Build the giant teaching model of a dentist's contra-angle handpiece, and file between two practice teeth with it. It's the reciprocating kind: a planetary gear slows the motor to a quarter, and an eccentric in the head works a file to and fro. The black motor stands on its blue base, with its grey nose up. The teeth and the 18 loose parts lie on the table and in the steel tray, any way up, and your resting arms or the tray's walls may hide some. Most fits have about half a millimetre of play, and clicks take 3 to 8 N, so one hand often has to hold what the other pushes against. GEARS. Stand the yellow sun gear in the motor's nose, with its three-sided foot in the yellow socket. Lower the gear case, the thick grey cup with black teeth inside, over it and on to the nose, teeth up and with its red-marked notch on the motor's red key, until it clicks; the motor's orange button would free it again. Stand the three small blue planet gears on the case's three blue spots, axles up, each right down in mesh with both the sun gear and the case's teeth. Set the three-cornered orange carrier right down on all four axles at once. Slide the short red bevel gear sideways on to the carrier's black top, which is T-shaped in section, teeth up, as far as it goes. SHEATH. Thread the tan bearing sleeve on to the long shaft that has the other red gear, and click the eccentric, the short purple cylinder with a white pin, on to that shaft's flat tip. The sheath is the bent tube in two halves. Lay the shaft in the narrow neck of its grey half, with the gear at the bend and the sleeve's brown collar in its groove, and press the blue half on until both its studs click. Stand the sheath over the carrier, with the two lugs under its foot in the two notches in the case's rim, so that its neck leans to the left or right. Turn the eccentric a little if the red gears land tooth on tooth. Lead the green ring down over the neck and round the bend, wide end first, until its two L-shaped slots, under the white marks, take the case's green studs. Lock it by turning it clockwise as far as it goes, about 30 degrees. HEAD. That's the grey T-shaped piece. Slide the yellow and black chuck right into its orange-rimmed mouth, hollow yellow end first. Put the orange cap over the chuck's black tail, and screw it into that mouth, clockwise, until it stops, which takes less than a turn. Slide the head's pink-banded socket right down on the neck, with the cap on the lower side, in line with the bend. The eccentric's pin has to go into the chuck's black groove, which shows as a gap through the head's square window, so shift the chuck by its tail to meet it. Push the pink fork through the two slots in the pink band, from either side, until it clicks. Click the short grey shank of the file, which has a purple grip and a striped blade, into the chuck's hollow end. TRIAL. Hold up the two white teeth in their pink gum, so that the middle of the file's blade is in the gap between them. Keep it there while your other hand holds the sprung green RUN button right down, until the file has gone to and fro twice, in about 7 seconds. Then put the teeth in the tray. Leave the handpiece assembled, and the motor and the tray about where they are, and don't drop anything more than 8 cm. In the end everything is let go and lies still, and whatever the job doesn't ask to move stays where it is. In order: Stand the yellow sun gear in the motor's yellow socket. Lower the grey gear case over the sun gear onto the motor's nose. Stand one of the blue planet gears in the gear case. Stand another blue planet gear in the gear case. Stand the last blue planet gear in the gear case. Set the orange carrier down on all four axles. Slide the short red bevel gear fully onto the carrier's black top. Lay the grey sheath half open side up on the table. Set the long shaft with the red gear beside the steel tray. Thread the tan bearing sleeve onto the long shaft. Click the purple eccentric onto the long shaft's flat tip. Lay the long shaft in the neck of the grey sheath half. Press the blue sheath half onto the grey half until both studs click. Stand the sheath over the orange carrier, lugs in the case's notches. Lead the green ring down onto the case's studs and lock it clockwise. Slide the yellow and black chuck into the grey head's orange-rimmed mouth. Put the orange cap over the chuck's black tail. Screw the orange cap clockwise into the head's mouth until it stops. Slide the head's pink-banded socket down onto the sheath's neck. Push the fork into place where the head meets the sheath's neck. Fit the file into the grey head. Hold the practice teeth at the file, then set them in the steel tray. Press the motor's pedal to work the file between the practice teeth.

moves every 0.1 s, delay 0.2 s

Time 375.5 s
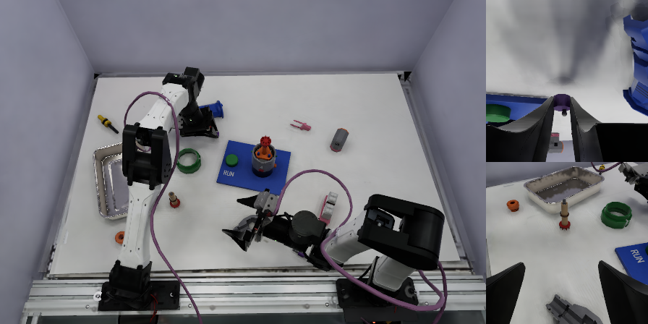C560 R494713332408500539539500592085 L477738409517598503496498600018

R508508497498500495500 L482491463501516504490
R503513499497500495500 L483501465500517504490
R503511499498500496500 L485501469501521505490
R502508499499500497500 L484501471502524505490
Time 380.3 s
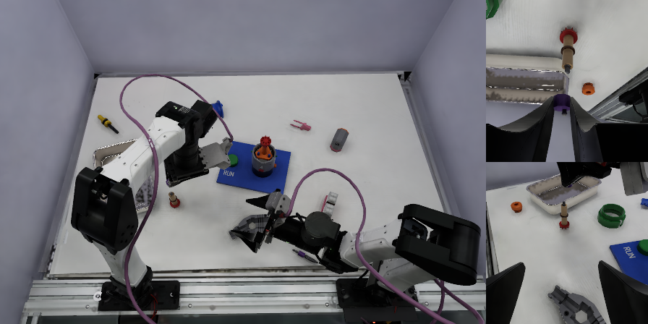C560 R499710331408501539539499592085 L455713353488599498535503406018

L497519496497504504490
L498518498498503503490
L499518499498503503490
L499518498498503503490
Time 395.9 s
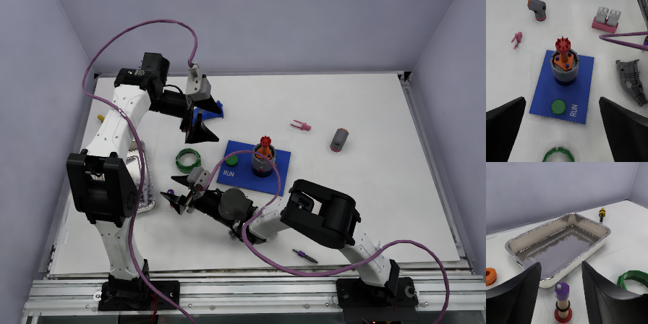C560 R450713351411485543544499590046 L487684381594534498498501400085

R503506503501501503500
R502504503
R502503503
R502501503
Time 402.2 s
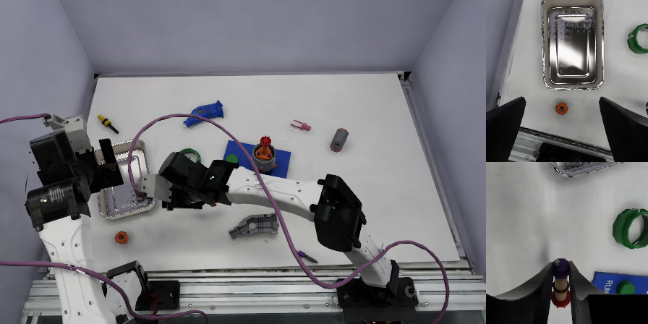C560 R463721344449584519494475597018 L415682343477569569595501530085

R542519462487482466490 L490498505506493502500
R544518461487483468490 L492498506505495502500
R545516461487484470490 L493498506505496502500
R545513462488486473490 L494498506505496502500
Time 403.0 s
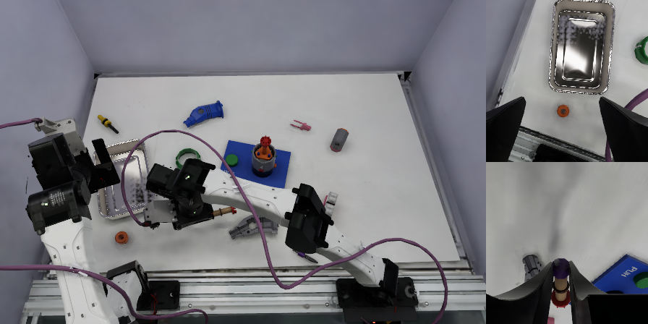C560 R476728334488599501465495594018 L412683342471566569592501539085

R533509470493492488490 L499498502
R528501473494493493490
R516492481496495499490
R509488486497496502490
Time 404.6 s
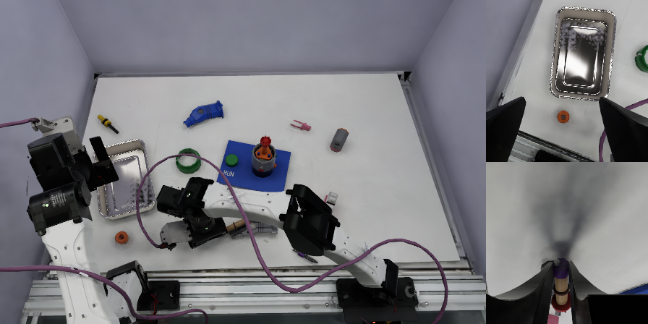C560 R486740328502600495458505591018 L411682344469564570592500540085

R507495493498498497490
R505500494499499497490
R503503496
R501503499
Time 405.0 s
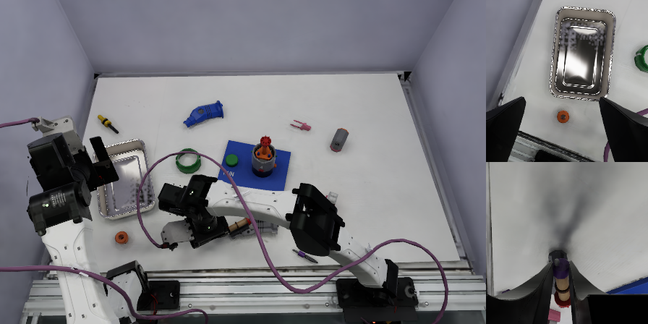C560 R488736326502600493457507590018 L411682344469564570592500540085

R500503501
R500503501
R500503502
R500503501
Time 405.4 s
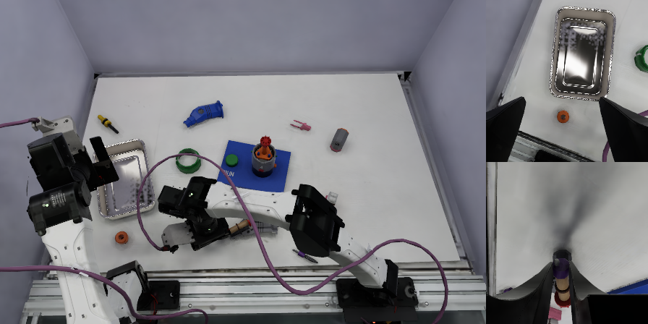C560 R488736325503600493456508590018 L411682344469564570592500540085

R500503501
R500503501
R499502501
R499502502
R499502502
R499502502
R499502502
R499502502
R499502501
R499501501
R500503500501500498490
R500505499502501496490
R500507499503501495490
R500508498503502495490
R502507498502502495490
R503505499501501497490
R503504500
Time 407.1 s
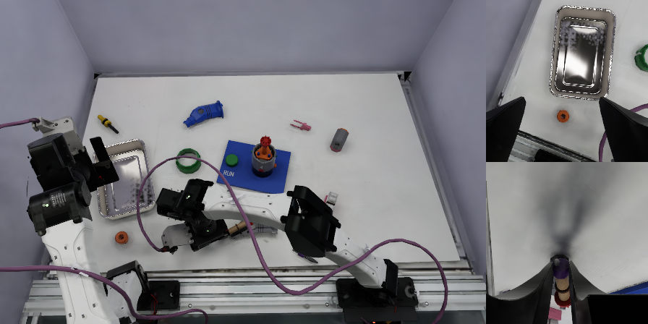C560 R488739326506600494458507590018 L411682343469564570592500540085

R503505499
R502505499
R502504499
R501502500
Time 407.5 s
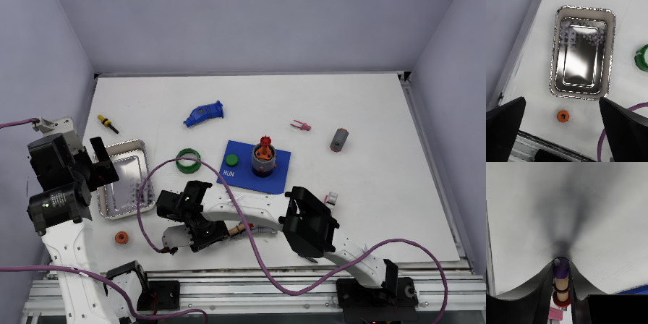C560 R488740325507600495458508591018 L411682343469564570592500540085

R501502500
R501502499
R502502499
R502502499
R502502499
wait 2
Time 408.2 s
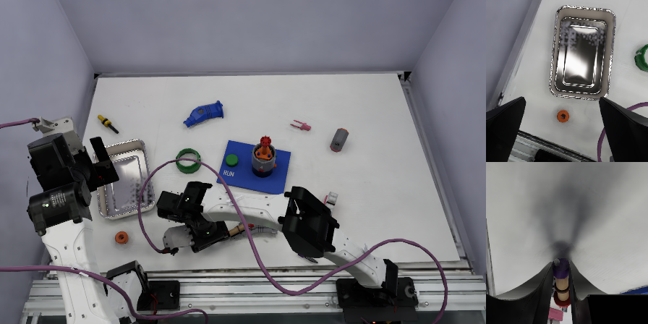C560 R489741325507600495458508591018 L411682343469564570592500540085

hold
R500501498
R501503498501499499490
R501504499
R501505500
R500503501
R500502501
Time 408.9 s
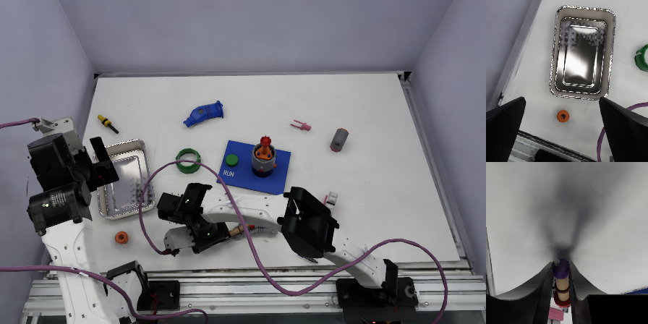C560 R489742325508600495458508591018 L411682343469564570592500540085

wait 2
R501504501
R501507501
R501507501
R500504501
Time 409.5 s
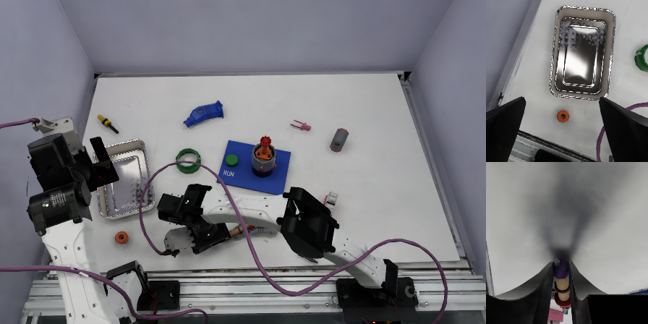C560 R489743325508600496458507591018 L411682343469564570592500540085

R500502501
R500502501
R501502501
R501502501
R501502501
R501502501
R501502501
R501502501
R501502501
R501502501
R501502501
R501502501
R501502501500500500515
R501502501500500500515
R501502501500500500515
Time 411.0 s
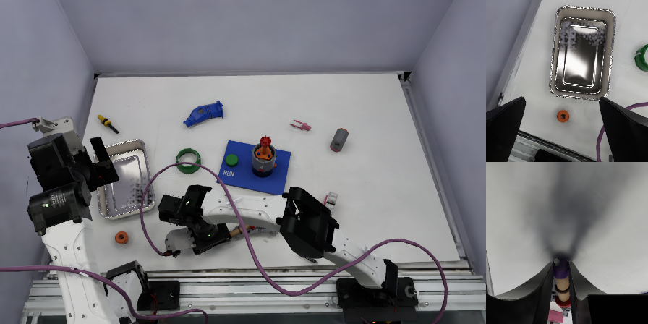C560 R490743325509600496458507591018 L411682343469564570592500540085

R498498501
R496489500
R495480499
R492467498
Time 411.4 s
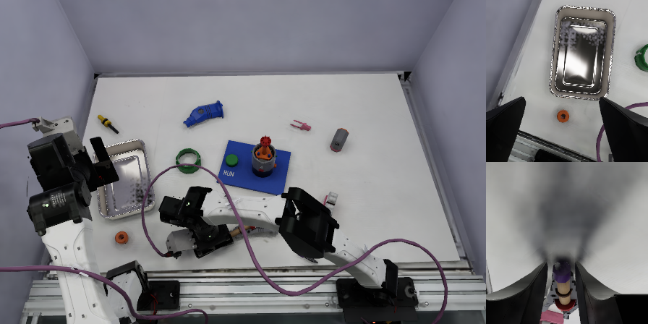C560 R490745325509599496458508591032 L411682343469564570592500540085

R491455498
R495464496
R502479494499499497500
R509493492498499495500
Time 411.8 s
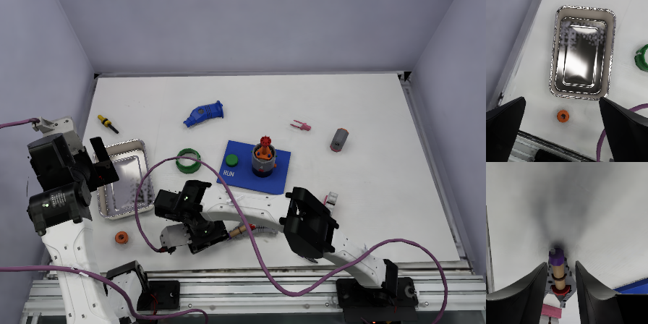C560 R486736326504600497458505591033 L411682343469564570592500540085

R507498492498499495500
R503497494
R502497494
R500496495
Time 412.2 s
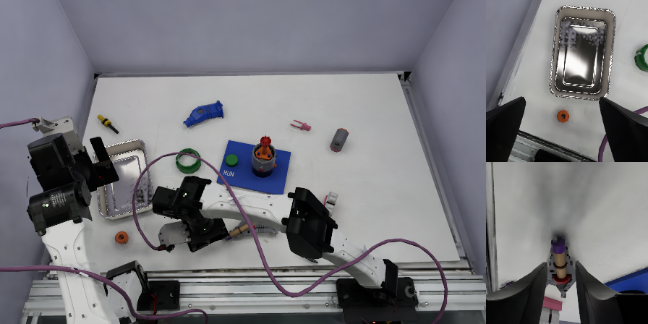C560 R487734326507600496458506591033 L411682343469564570592500540085

R499496497
R498496500
hold
hold
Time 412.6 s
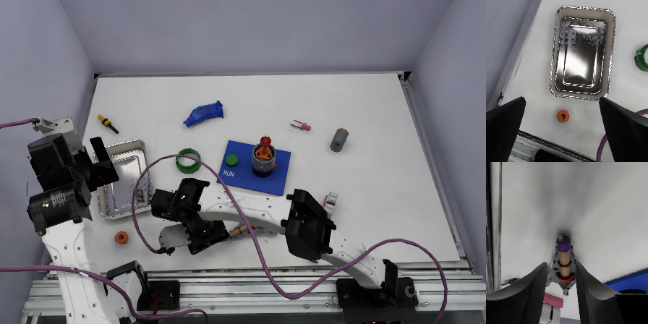C560 R488733324509600496457507590033 L411682343469564570592500540085

hold
hold
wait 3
R511496503496504506540 L509505512498508501500
R521491504491507512540 L517510523497516501500
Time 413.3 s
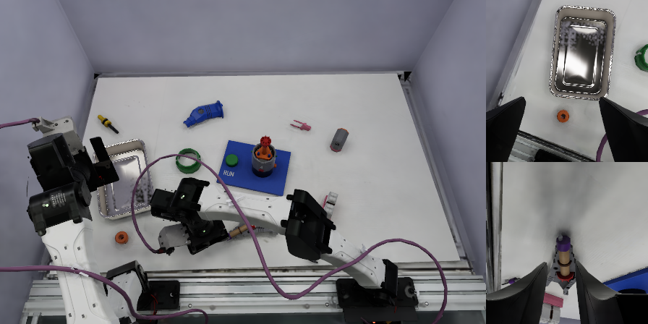C560 R488733324509600496457508590033 L411682343469564570592500540085

R519489504491507512540 L516509523497516501500
R512474508491508521515 L520512530498519501500
R506469507491508527510 L522512534499522502500
R506478499491504522500 L520508529501519502500
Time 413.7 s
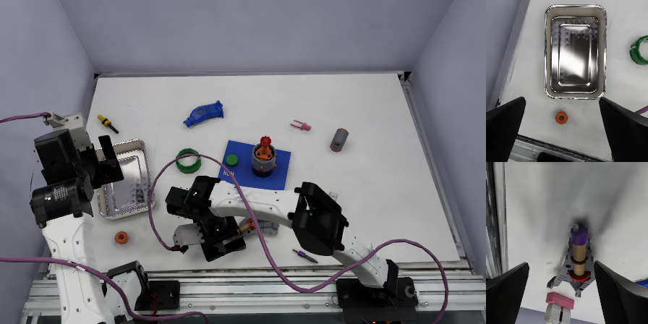C560 R497735325510599489463514592080 L414684347476567571595502531085

R508478498491504523500 L522507532502520502500
R506479500491504525500 L523508535502521502500
R508484499492503521500 L522507531502519502500
R509479501492503523500 L524509534501521501500
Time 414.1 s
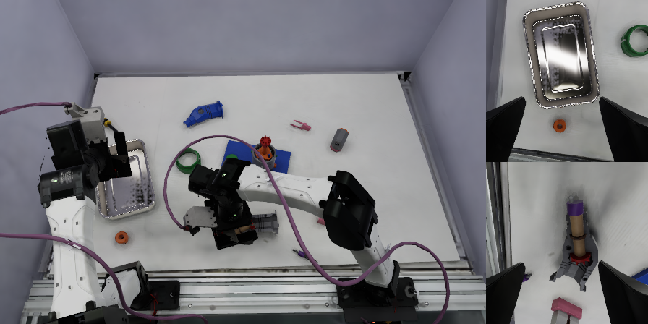C560 R502730326493598481469516594085 L419689355488569571599503514085

R507477503493504526500 L526509535502522501500
R508481500494503523500 L524506533503520501500
R509479499495503525500 L527506537504522501500
R507478501496503527500 L528503539505522501500
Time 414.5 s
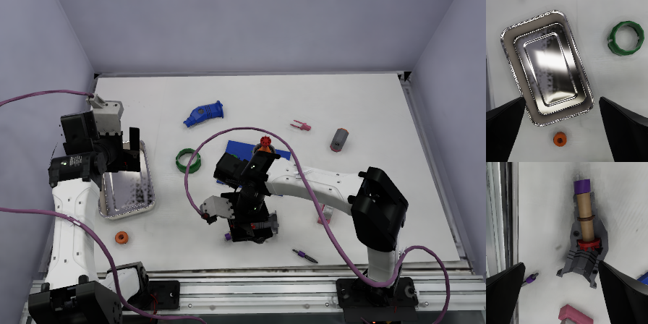C560 R510727327478594474474520595085 L425694363501571570600504496085

R508481499496503524500 L527501537505521501500
R508478501497503525500 L529501540506522501500
R508478502498503526500 L529497543508522501500
R509481500498503525500 L528493542509521501500
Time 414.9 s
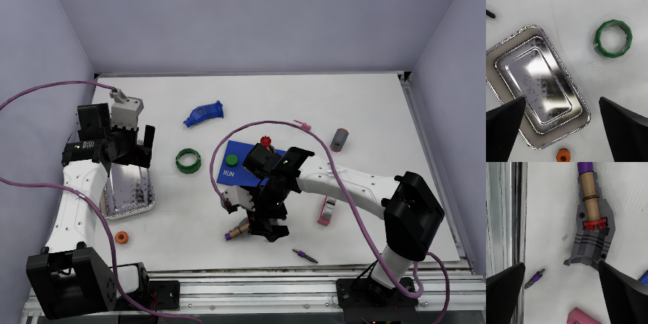C560 R516723328462588472479521596085 L431701371513574566597503478085

R510479501500503525500 L530496544508522500500
R509478501501503525500 L531497544508523500500
R508480500502503525500 L532497543508522499500
R510480501503503525500 L534499543508522499500
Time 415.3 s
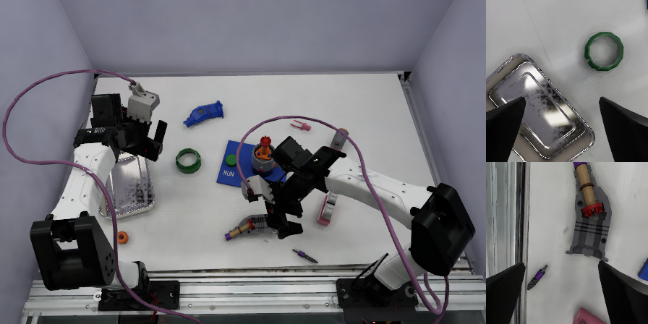C560 R522720329446580474484520597085 L437705381524573564592504461085

R510480501504503525500 L535499542508523499500
R510479501504503524500 L535498543508522499500
R510479501506503523500 L535500544508523498500
R509479501507503523500 L536501543508522497500
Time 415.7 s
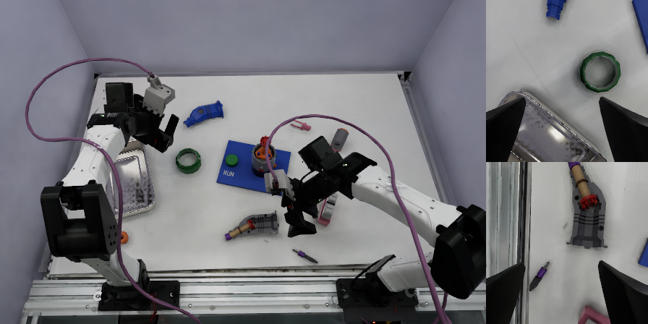C560 R529717330432570480490518598085 L444709392535573559583505445085

R510481500507503522500 L536502542508523497500
R509481500508503521500 L538503541508523497500
R508482500508503520500 L539503540509523496500
R507483500509502518500 L539503539508522496500
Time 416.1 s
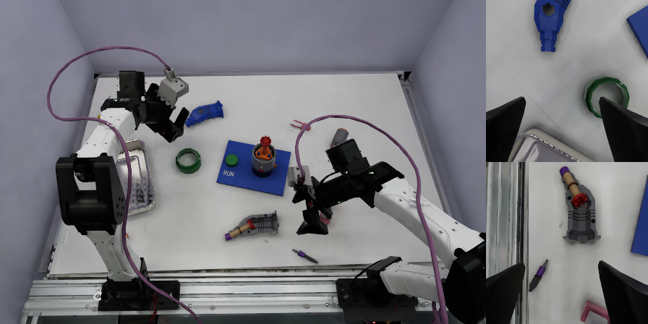C560 R535713331421560489497514599085 L451714405546571554572506431085

R506484500509502517500 L539504537507522496500
R506485500509501516500 L540505537507522496500
R503487499508500514500 L536504528505520496500
R503488499508500513500 L534506522504518495500
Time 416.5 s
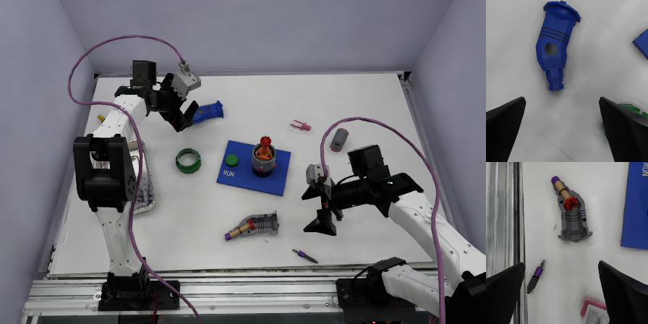C560 R539710332414551499504510599085 L458718418556567549559510420085

R502489499508499512500 L531505517502517495500
R502490498508499511500 L529502514502515495500
R501490499508499510500 L527501511501513496500
R499491498508498509500 L526502505500512496500
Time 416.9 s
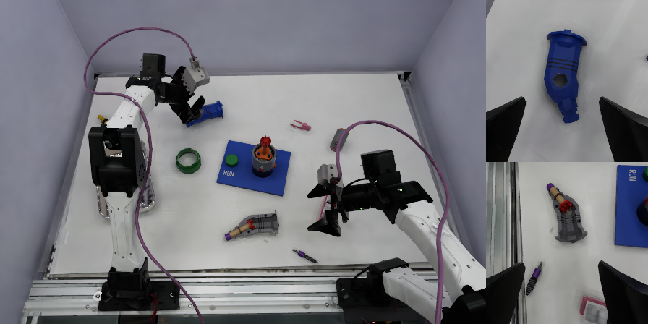C560 R542708333411544504508507599085 L464722428563563544548513413085

R499492498507498508500 L524500504500511496500
R499493499507498507500 L522500502500510496500
R498494498506497507500 L521500501500509496500
R497495498506497506500 L520500500499508496500
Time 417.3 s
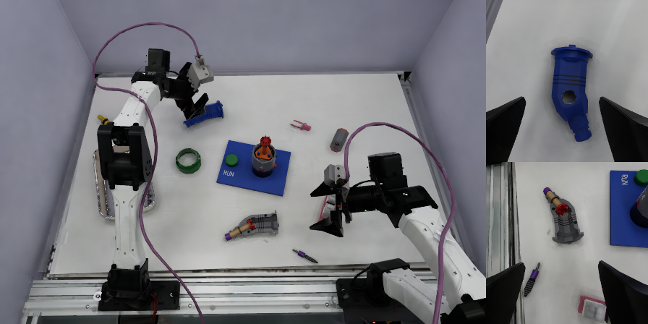C560 R543707333409541508511505599085 L467723433567562541541515410085

R496495498506496506500 L521499501499508496500
R496496498506496505500 L521500501499508496500
R496496498505496505500 L519500498499507496500
R497496498505497505500 L517500495498506497500
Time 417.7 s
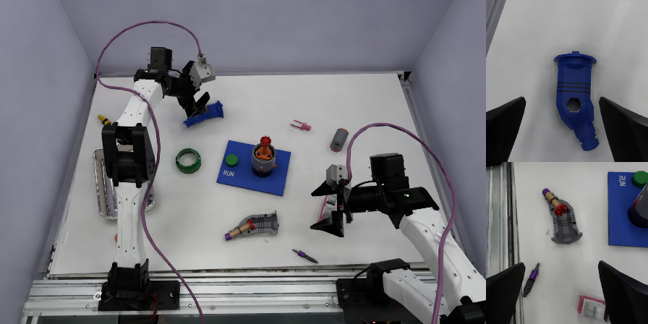C560 R543706333409540509511504599085 L469724436569561539538516409085

R498496499503498504500 L516498493498506497500
R498497500502499502500 L515496494499505497500
R499498500 L515496494499505497500
L515497493499505497500
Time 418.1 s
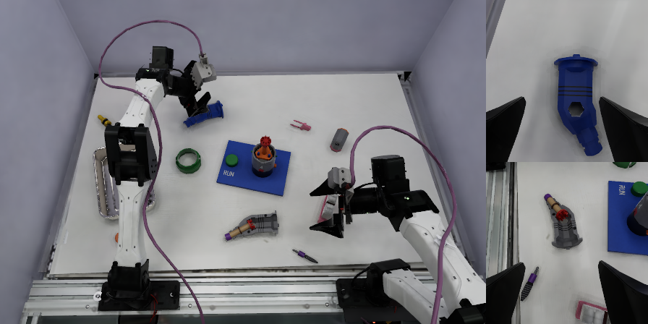C560 R542705333407536508508500600085 L470725436570561538536515408085

L514497494499504497500
L510498496499503498500
L504498499
hold
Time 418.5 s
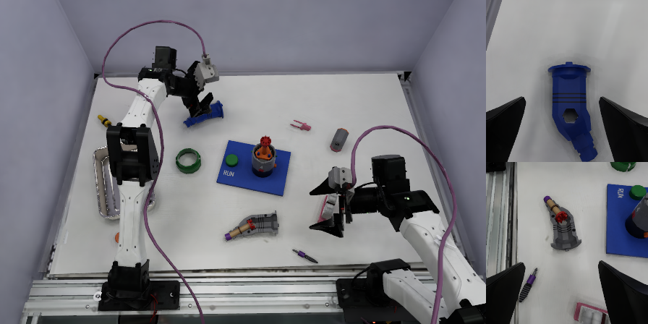C560 R542705333407535508508499600085 L473724435572559535533514407085

L497501501
L497502500
L497502501
L497501501
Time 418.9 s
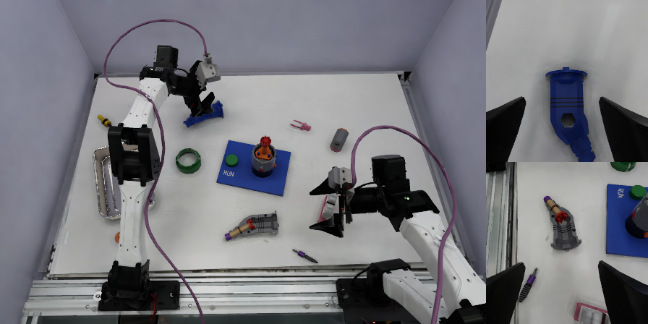C560 R542705333407535508508499600085 L475724435574559534532513406085

L497501501
L497501501
L497501501
L497501501
L498501501
hold
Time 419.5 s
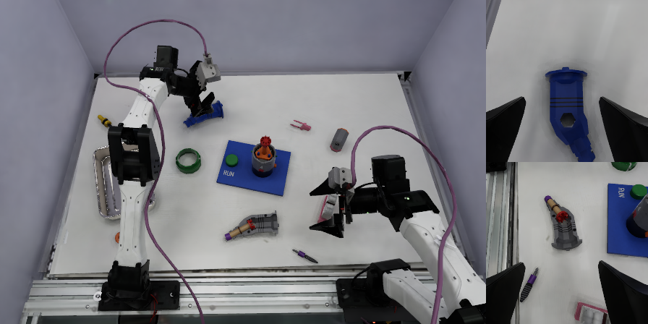C560 R542705333407535507508500600085 L475724435574559534532513406085

L497512501500499500487
L495520502500499500487
L495523502500499500491
L496522502
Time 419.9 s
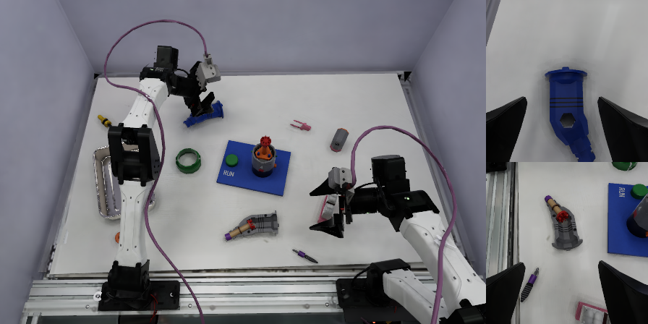C560 R542705332407535507508500600085 L475725435574559533532513406078

L497519504
L498519503
L499518502
L499516502
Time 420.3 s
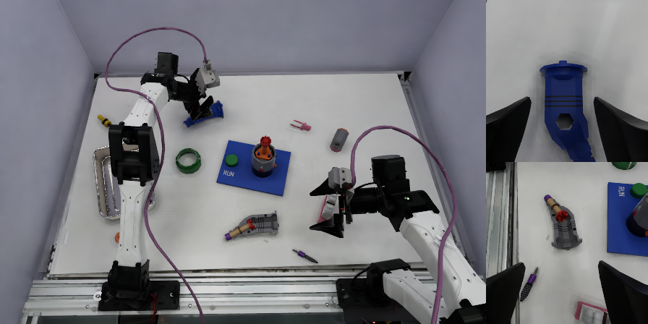C560 R542705333407536508508500600085 L474731435573559533533512406073

L499515502
L499512502
L499513501
L499514500
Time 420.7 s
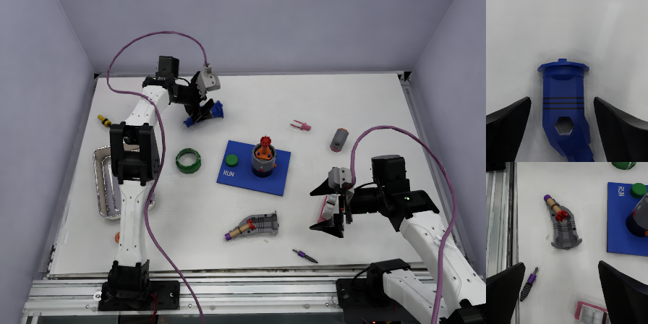C560 R542705333407536508508500600085 L474734435573559534533513406073

L499513500
L499511499
L499508499
L499507499
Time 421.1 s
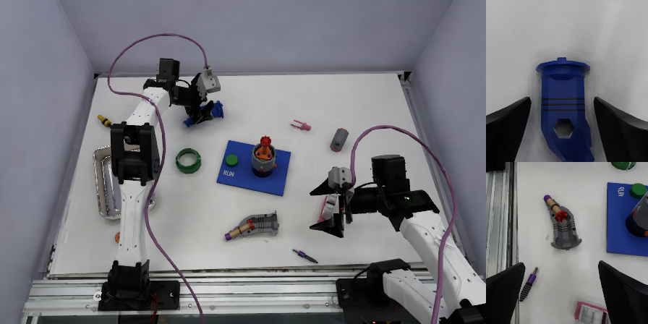C560 R542705333407536508508500600085 L474736435573559534533513406073

L498505499
L499505500
L499504499
hold
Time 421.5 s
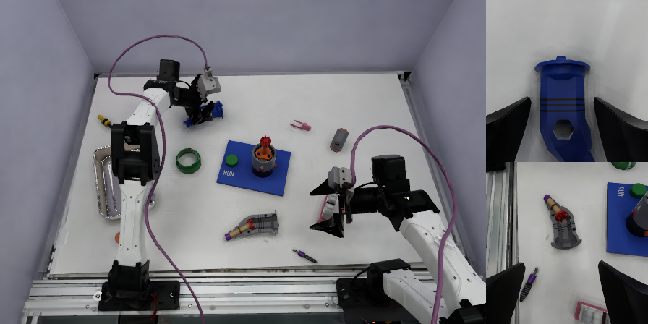C560 R542705333407536508508500600085 L474737435573559534533513406073

hold
L499498501
L500497501
L500497501
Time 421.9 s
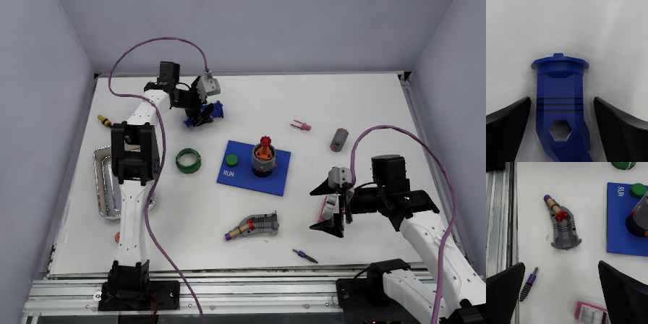C560 R542705333407536508508500600085 L473739435573559534533513406073

L500497501
L500497501
L500497500
L500497501
L500497501
L500497500
L500497501
L500497501
L500497500
L500497500
L502496501
L504494501
L504494501
L503496500
L501499499
hold
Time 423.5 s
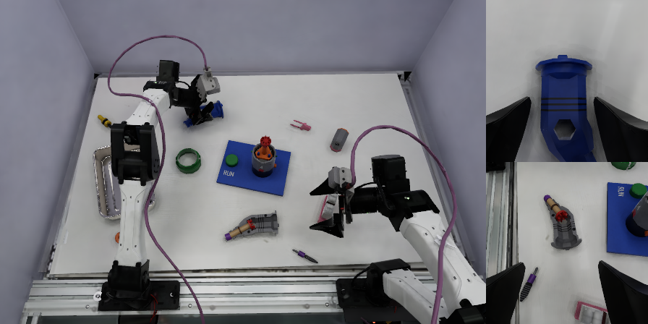C560 R542705333407536508508500600085 L473737436573559535533514407073

L501500498
L502500499
L501500499
L500500499499500500460
L501499499499500500460
L501499499500500500460
L501499501500500500460
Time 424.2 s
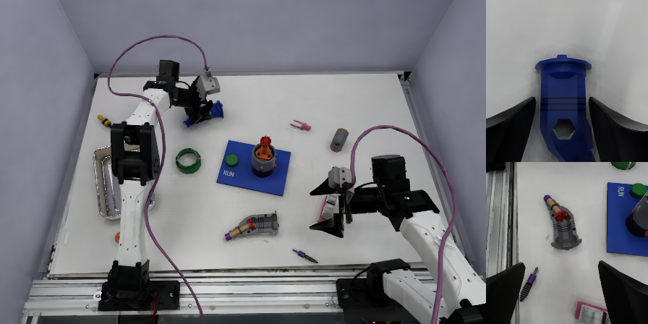C560 R542705333407536508508500600085 L473737435573559534533513407056

L501499501500500500460
L501499501500500500460
hold
hold
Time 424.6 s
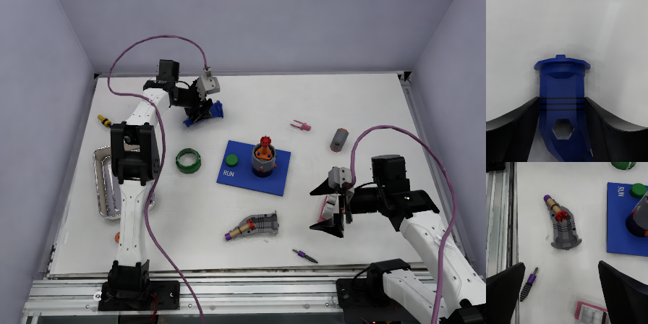C560 R542705333407536508508500600085 L473737435573559534533513406051

L500502500
hold
L501502500
L500502500
L500503500
L500503499
L500503499
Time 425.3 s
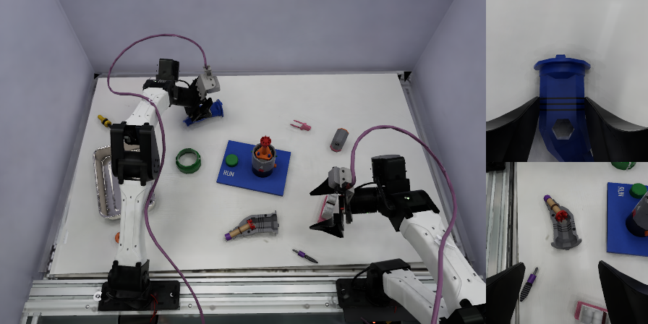C560 R542705333407536508508500600085 L473736435573559534533513407051

L500503499
L500502499
L500502499
L500502499
L500492499
L500483499
L502464494
L504447491501499499490
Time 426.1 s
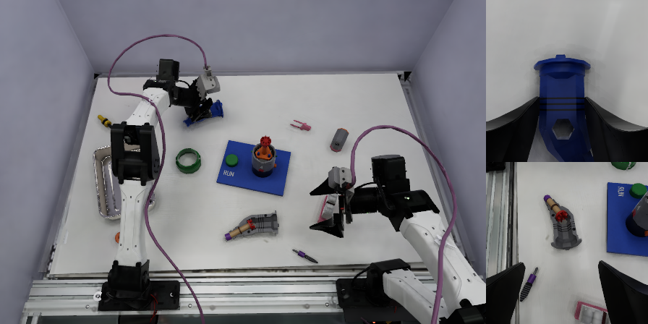C560 R542705333407536508508500600085 L473737435573559534533512406051

L509440476502498498490
L515429463503498497490
L515435469505499497490
L517439474509499497490
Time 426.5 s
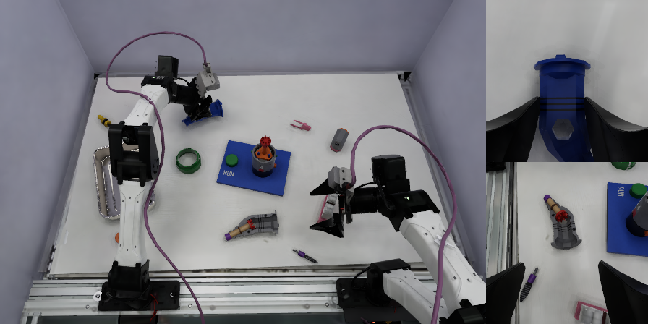C560 R542705333407536508508500600085 L474731431573561531534508406051

L516456476508499497490
L514473465503499497490
L516472463503499497490
L518466464506500496490
